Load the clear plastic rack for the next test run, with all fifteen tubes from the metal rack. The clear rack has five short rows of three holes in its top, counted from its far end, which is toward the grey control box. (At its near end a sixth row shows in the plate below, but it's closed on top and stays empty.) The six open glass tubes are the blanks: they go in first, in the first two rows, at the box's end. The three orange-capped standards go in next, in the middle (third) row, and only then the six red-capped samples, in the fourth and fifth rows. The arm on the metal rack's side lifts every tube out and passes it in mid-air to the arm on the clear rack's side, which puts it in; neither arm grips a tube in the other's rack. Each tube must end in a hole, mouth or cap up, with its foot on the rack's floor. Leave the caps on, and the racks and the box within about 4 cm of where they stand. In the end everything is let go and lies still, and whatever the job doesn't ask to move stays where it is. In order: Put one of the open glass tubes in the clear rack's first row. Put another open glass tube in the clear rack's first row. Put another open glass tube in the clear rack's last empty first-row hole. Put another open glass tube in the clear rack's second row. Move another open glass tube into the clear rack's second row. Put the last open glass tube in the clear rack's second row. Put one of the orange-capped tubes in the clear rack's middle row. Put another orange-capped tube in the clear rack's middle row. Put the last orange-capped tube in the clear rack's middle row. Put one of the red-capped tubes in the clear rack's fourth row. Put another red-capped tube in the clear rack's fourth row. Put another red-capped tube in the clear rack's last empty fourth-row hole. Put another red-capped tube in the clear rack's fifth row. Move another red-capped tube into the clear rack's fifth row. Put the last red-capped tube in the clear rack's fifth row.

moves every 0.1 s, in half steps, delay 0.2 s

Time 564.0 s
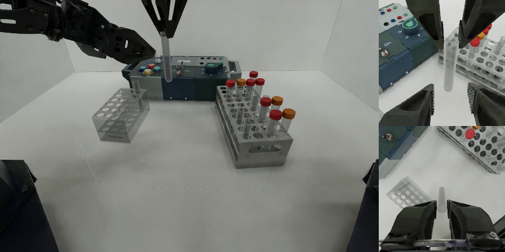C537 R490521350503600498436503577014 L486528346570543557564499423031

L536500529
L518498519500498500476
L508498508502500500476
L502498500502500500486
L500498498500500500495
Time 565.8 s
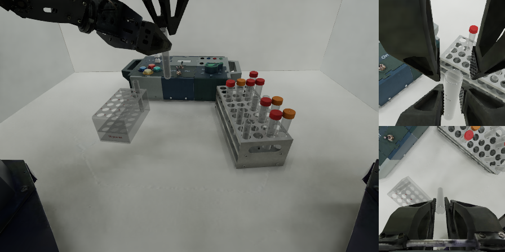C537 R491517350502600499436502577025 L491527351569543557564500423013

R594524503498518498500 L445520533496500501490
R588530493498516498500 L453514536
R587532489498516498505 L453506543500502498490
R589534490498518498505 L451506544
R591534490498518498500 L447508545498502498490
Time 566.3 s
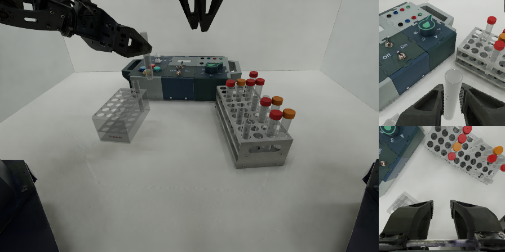C537 R509519350501600499445501584026 L480530358569544557564499423013

R563526494498514498500 L462506530
R563528492497512497500 L462508530
R573536488497514497500 L459508534498502500490
R585538487496516499500 L449508542498502498490
R583552488497516497500 L449514542498502498490
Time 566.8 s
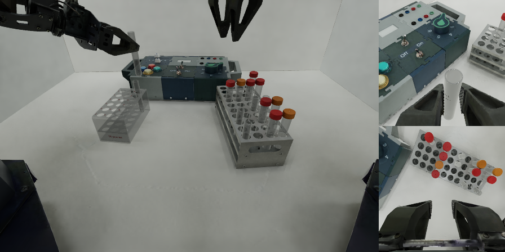C537 R524523348501600500455500589029 L471531367571544555561499421013

R571562485497514497500 L457520537498504498490
R559564485497512497500 L464520533
R541546491497508497500 L477512521
R528546494495508497500 L485516511
R520550494495508497500 L490520506
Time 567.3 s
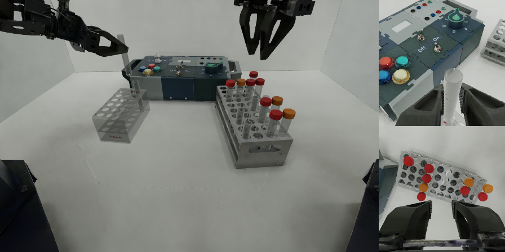C537 R535531346500600501462500593029 L464534373573543553559498419013

R516552493493510496500 L489522504
R516552493493510496500 L491518504
R518548494491508494500 L491516504
R518546494491508494500 L491514502
R516540491491506494500 L491510502
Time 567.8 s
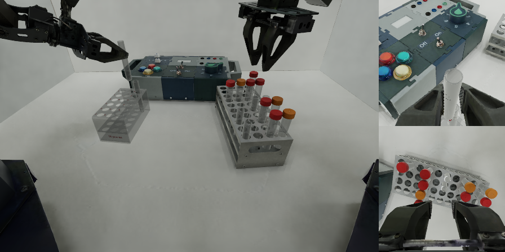C537 R536536346500600501466499594029 L464538373573543552559499419013

R513536495493510496500 L491510504
R513540495493514496500 L491512502
R513540497495516497500 L491514502
R512536494493512496500 L491510502
R514530493493506496500 L491506502
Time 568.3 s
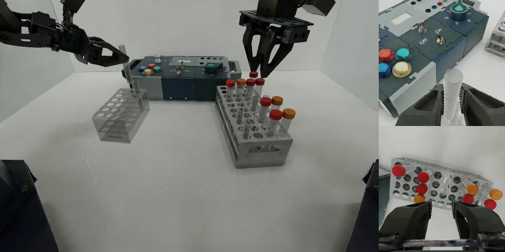C537 R536540347500600501472499596029 L464540374573543552559499419013

R514528491493504496500 L492502500
R514526491493504496500 L491500502
R514524491493504494500 L492502500
R514522491493504494500 L492502500
R510518494495502497500 L494500501
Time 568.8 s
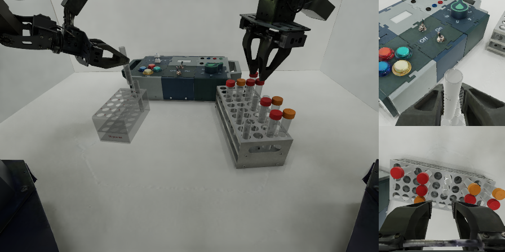C537 R537542346501600500474500597029 L463541374573543553559499419013

R507510497
R504506499
hold
hold
hold
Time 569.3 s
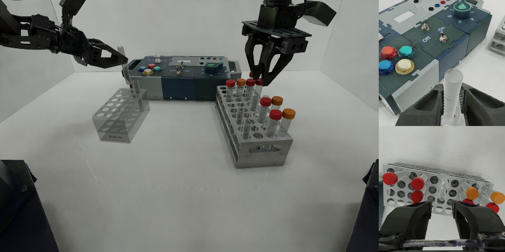C537 R538543346502600498475502597029 L463540374573543553560498420013

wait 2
R500504500 L502510498500502502490
R500510498 L505516497499504504490
R500518500 L505532495
R500524502 L504538499
R500530502 L504552499
R500532500 L504560499
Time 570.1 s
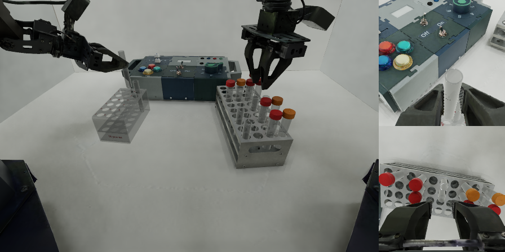C537 R538546346502600498475502597029 L463545374572545552559499419013

R500530500 L503564503
R502528502 L505560507502500500490
R502522500 L503546507
R502516502 L503534505
R500508502500500500479 L505516505502502500514
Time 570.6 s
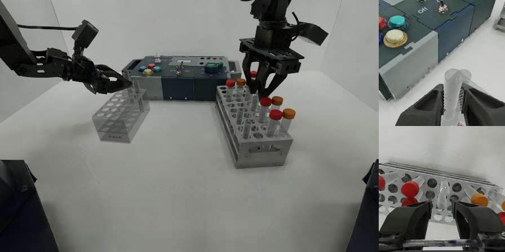C537 R538553346502600498475502597029 L462558374572545553559499420013

R502504500500500500479 L505504505502502500508
R502502500500500500488 L504500501502502500506
R502500500500502500494 L504500501
R502500500500502500494 L504500501
R502500500500500500494 L504500501
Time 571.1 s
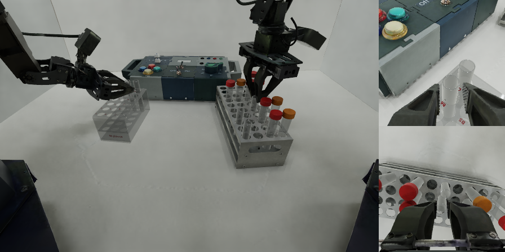C537 R538554346502600498474503597014 L463560374572545553560499420021

R495484505502500500490 L493494496
R487464511505500503490 L483488494503498503500
R488440509505500503490 L473480482
R489418512507500504490 L468470476502500500500
R491402512507496504490 L475444476
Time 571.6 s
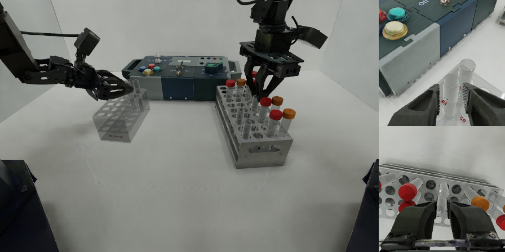C537 R538551345502600497475503597014 L461559374572545553560500420021

R490394510505492503490 L484424480
R488380506505486503490 L496404481502500500511
R487368503505480503490 L503398478502500500511
R460378503503478503490 L519404461502500500507
R438396502502476500490 L538416443
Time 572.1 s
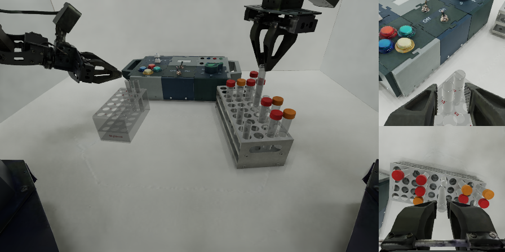C537 R538531346502600498469503595014 L458543370572544554560500420031

R415432503504478501490 L550444434500502498500
R408466508503482503490 L553468432
R406484509503484503490 L547482437
R405488511502486502490 L547486439
R404488509502488502490 L547490437
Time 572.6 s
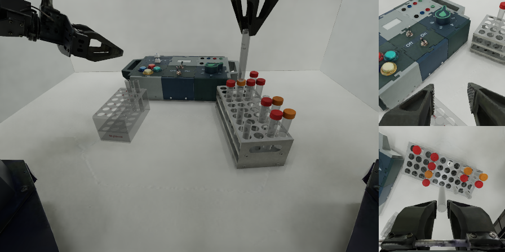C537 R522520346502600498455503589014 L467530357572543554559502419031

R406488509503488503490 L545490437498498498500
R404488507503488503490 L541494440497496495500
R408486508503488503490 L535496446497494495500
R416488507503488503490 L529498455497494497500
R435484506503492505490 L520500468
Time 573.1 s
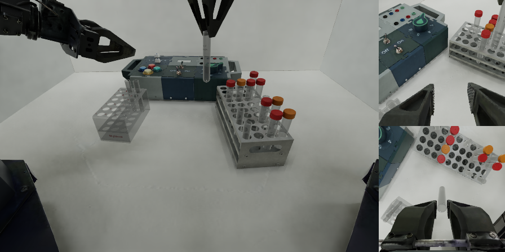C537 R506520348503600497448504585014 L476527346572541556560501420031

R446484504503492505490 L517502481
R452484503503492503490 L516504493
R454484502503492503490 L517506498496496499500
R459484501503492503490 L515504499
R465482500503492503490 L513504499
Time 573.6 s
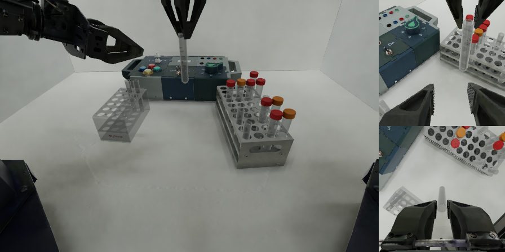C537 R497521349504600497444505583014 L480526342571541557562501422031

R469482501505492505490 L510504500
R471484502503490505490 L509508504496500501500
R471484502503488505490 L509508506
R469486499503486503490 L510508509496498501500
R472482498503488503490 L508504508
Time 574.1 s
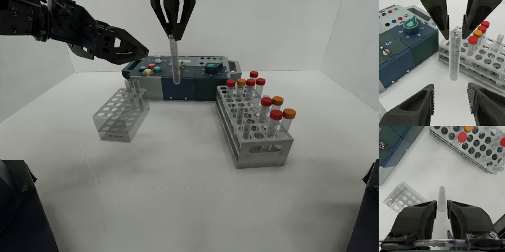C537 R493522350504600497440505580014 L482527342570542557563499423031

R479480495503492503490 L507502506
R484478498505496505490 L505500505
R486480499505496505490 L505498505
R486478499505496505490 L505500503
R486478497505496505490 L503500503
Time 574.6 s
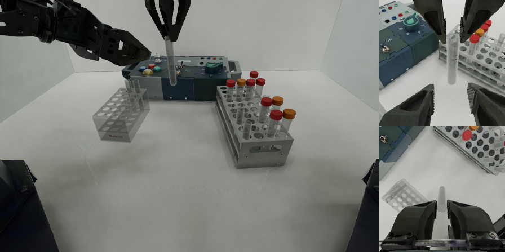C537 R492522350505600497437506577014 L483528343570543557564498423031

R488480497503498505490
R492484498
R498488502
R500490502
R500492500
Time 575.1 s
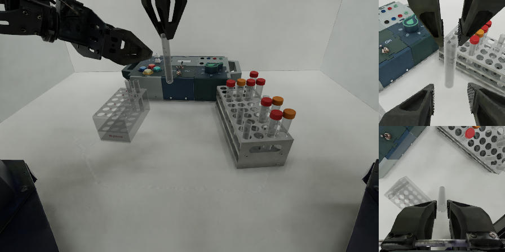C537 R490521350503600498436504577014 L483528343570543557564498423031

R500494500
hold
hold
hold
L507498506
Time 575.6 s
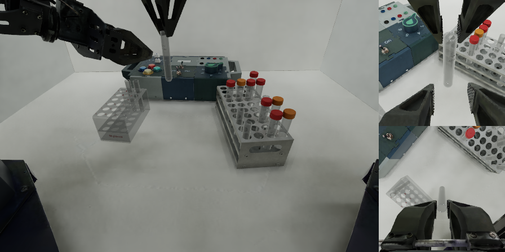C537 R490520350502600498436503577014 L483528343570543557564499423031

L515496514498500498500
L533492526
L546490533501502496500
L542492532
L531494528
L514496518500498498476
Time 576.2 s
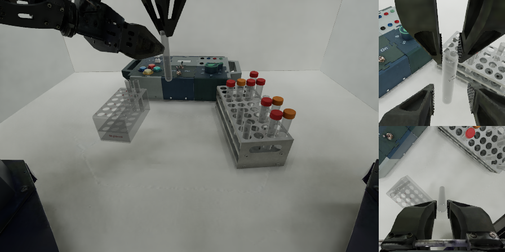C537 R490520350502600498436503577014 L490527349571542556563497422031

L506498508500498500476
L502498502500498500486
L500500500500500500494
L500498500500500500494
L500496500500500500494
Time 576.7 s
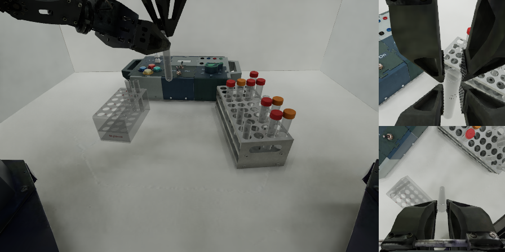C537 R490520350503600498436503577014 L492527350571542557564496423014

R500500500500500500514 L498500500
R500500500500500500512
R500500500500500500509
L498496502
hold
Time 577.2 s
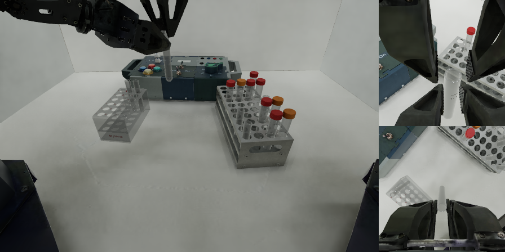C537 R490520350502600498436503577025 L492527350571543556563497423014

hold
R508486508502500500500 L484500500502496498490
R517472514503502503500 L469500501502494498490
R547480519 L454512506500494500490
R573494521500502500500 L446526512495496503490
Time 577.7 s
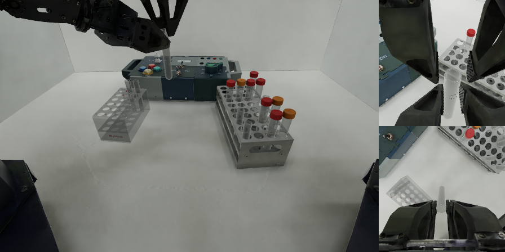C537 R490518350502600499436502576025 L491525351571541558564497423014

R574506517 L449528515493496505490
R575520505 L457522517
R577528493 L462518522497504503490
R587532489497498495500 L455510535
R567526495 L467506527500502500490
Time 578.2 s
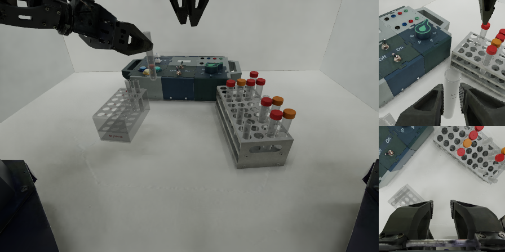C537 R503517352501600500436501577025 L481528355569543558565497424014

R569528493497500497505 L465506529
R576534489497500497505 L462508532500504500490
R587536487 L450512538500504500490
R572530492 L460510530
R570532489497500495500 L463510528500504500490
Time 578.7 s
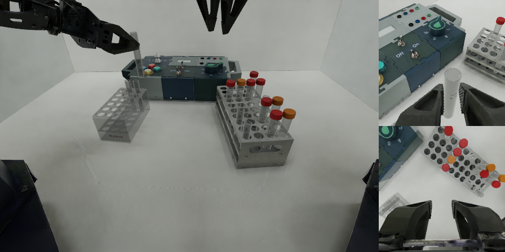C537 R518520350501600500435500576029 L472529362570543557563498423014

R577534487497498495500 L462510532
R588538483497498497500 L450510538498504500490
R569532487 L463508526
R563546486495498497500 L467510527500504500490
R561560483495496497500 L467516529
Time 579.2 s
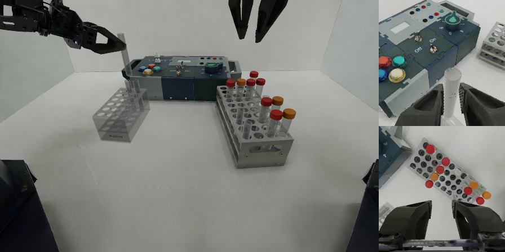C537 R534524349501600501434499575030 L463531370572543555561498421014

R566564482495496497500 L462516532500504500490
R548548486495500497500 L472512522
R529550488493500496500 L487516511
R519556488493498496500 L495522505
R517558489493498496500 L495524503
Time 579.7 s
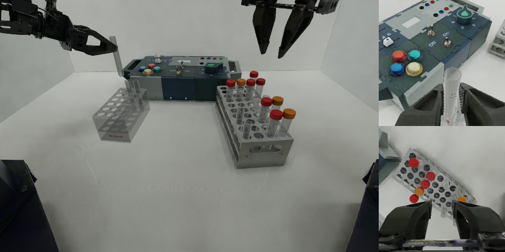C537 R542530347500600502432499573030 L458534374573543553559498420014

R519558490491500496500 L495520503
R519554490491500494500 L495514505
R517548489491500494500 L495512503
R515542489491500496500 L495508503
R513540489491500496500 L496508501
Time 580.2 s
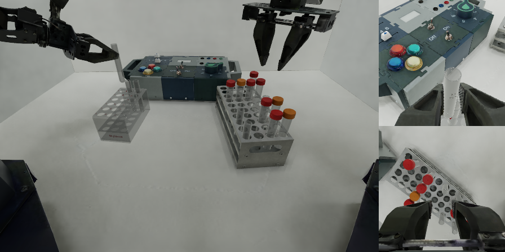C537 R543537347501600502431499572030 L457538375573544552559498419014

R510542490491500496500 L498510502
R510544490493498496500 L498512500
R511540488493498496500 L498510500
R513534489491500496500 L498506500
R513530487491500496500 L498504498
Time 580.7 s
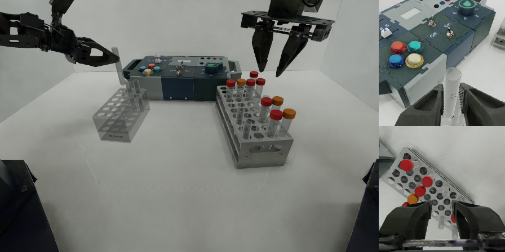C537 R543540348500600503430498571030 L457540375573543552559498419014

R513528489491502496500
R511526488491502496500
R511526488493502496500
R509518490495502497500
R506512493
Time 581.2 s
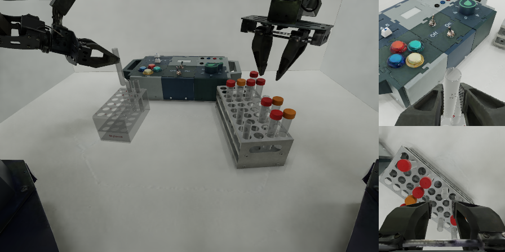C537 R544542347502600500430501571030 L457540376573543553559498419014

R503506497 L499502496
R502504498
hold
hold
hold
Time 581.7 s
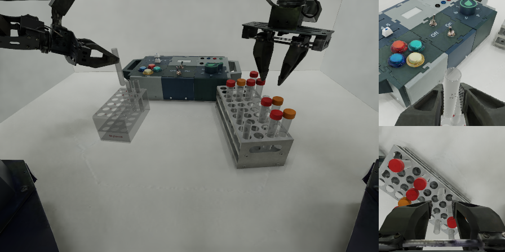C537 R544544346502600499430502571030 L457541375573543553559498420014

hold
R500504502 L498508498
R500508500 L497514493500500502490
R500518500 L495530495
R500526498 L497542495
R500530500 L498556498
R500532500 L498560500500500500490
R502530500 L497560503
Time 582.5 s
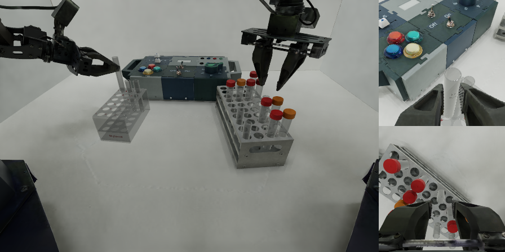C537 R544549346502600499430503571030 L456549374573544553559499419014

R500528500 L499558506502500500490
R500522500 L498542508
R500516500 L500528508
R500510500500498500478 L500512508502500500514
R500504500500498500478 L500502510502500500508
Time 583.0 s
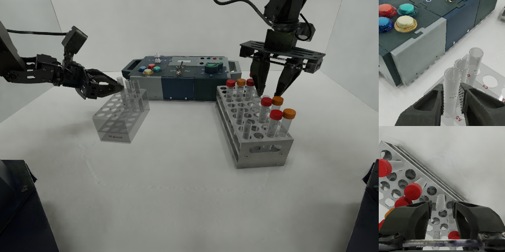C537 R544554346502600499430503571025 L456560374573544553559499419014

R500502500500500500488 L499502506502500500505
R502502498500500500494
R502500500500500500494
R500500500500500500494
R495482505502498500490 L490496498
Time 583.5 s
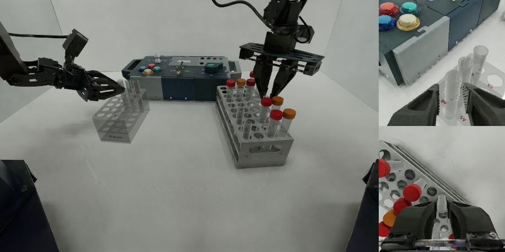C537 R544554346502600499430502571014 L456560375573543553559499420022

R487464511505498503490 L481488492500498502500
R490436510505498503490 L471476483
R489412512507500504490 L467466476502500500500
R491396510505500503490 L476438478
R492388508505500503490 L489412483
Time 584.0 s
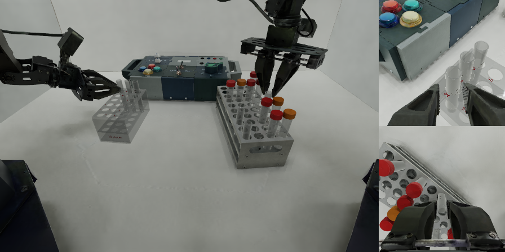C537 R545548346503600499430503572014 L452558373572544553559501419021

R488370506505498503490 L504394482502500498511
R483358502505498503490 L516388477502500500511
R456386504 L531408462502502500507
R431420505503498503490 L546430453
R425446505502498502490 L552452450
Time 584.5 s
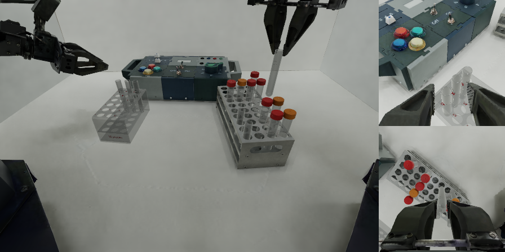C537 R544525346503600499431503572014 L451538369572544555560501420031

R417466506 L555466449
R412480509502500502490 L558478445499500496500
R404486509 L560484444
R429488506 L542490460
R429488504502500502490 L542492458
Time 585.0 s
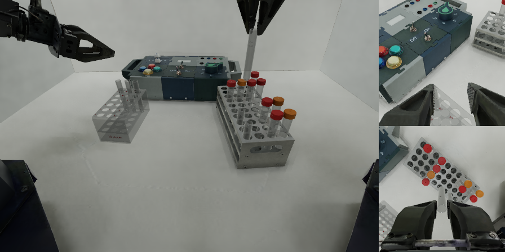C537 R528520347503600499432503573014 L463531358572543554559501419031

R422486509 L546492453
R406488507503502503490 L558490444
R427486504 L540492460
R427486504 L535494463498498498500
R424484509503502503490 L533496462497494497500
